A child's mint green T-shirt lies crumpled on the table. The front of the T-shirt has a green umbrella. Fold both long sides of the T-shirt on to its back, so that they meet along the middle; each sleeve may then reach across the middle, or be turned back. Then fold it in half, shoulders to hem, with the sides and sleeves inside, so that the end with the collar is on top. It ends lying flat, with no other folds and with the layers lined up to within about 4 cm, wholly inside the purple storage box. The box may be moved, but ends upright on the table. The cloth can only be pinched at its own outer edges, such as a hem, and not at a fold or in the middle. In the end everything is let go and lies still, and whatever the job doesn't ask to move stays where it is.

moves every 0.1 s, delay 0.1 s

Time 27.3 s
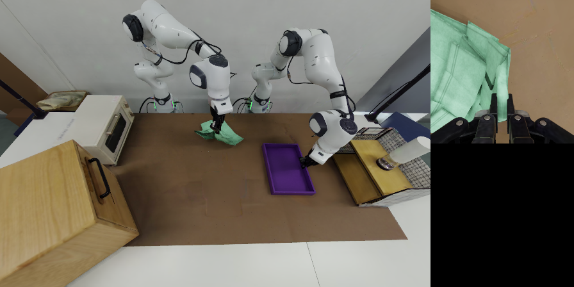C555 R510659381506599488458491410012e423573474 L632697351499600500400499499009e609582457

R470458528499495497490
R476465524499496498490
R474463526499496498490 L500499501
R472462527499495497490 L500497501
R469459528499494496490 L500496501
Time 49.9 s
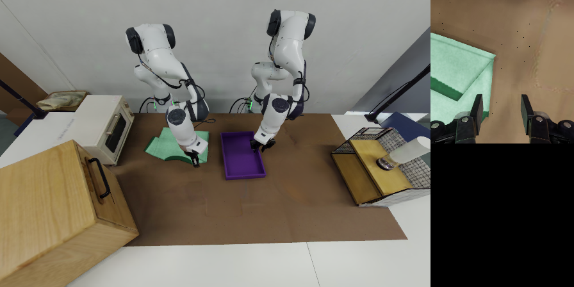C555 R484691352518598497527493404045e428583457 L570691374500600500400500492045e593571476

R452470511500513505500 L449471491500519499500
R440477515500516507500 L438479488501524499500
R432485518500519508500 L433486485501527498500
R429490520500521508500 L432492481501529497500
R430495521500523509500 L432496477501530496500
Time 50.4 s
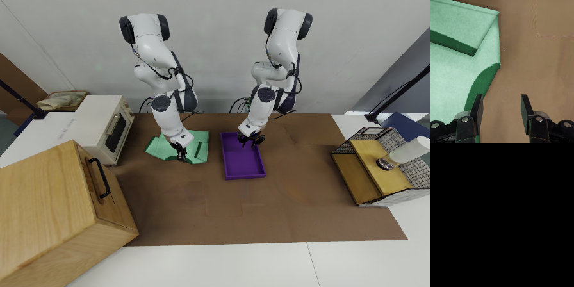C555 R463682355511599494508493401045e421576465 L547680373499600500401500517045e589572475

R431499520500524509500 L432498475501531496500
R435507518500526509500 L431500474501532496500
R438514515500527509500 L431501473501533496500
R450524510499524509500 L431502473501534496500
R460531505499521508500 L430502472500534497500
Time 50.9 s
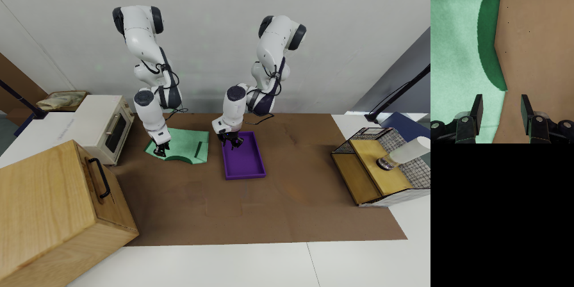C555 R438685362500600496477496403045e415572472 L520678369503600500415502552045e581579465

R475535500499515506500 L430504471500536497500
R485536496498509505500 L429506471500538497500
R492533491498505504500 L430510471499540496500
R494530489498503504500 L430513471499542497500
R496524488498502503500 L438516472499541497500
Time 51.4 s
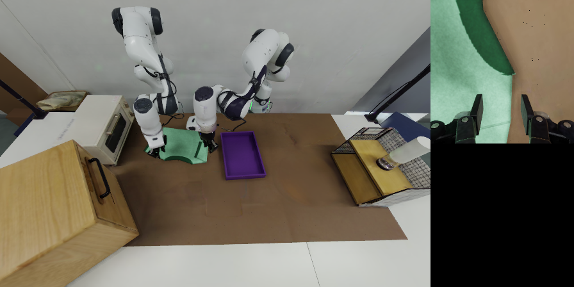C555 R432696365496600496465495406045e415573470 L494678364505600497448505585045e570591454

R496519488498501503500 L446517473499539497500
R497513488498501502500 L462515475499531498500
R498509489 L475513477499524498500
R499507490 L488509480499515499500
R499507490 L496505483499509499500
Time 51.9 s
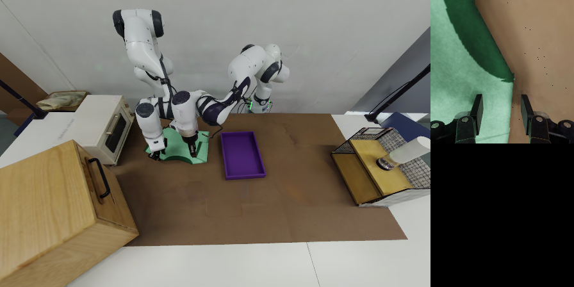C555 R431700364495600496465494407045e416574468 L478682360505600494483507598045e560605448

R499507490 L501503487499506499500
R499507491 L503502489499504499500
R499507492 L503502491499503498500
R499507493 L503503492500503498500
R499507494 L502504493
